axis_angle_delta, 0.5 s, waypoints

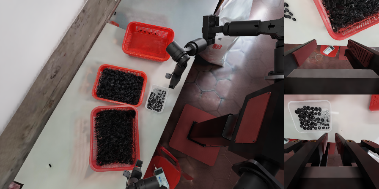R 397 -95 149, 0 0 -100, 10 -100 0, 22. L 389 464 184, 4 -1 -100, 4 -100 2, 86. Camera 424 292 1245, 10 -22 -97, -91 -42 0

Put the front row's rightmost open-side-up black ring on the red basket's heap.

right position: -0.2 5.7 -3.4; rotation: -0.05 -0.10 0.99 1.8; gripper: 2.4
left position: -0.2 0.1 -0.1
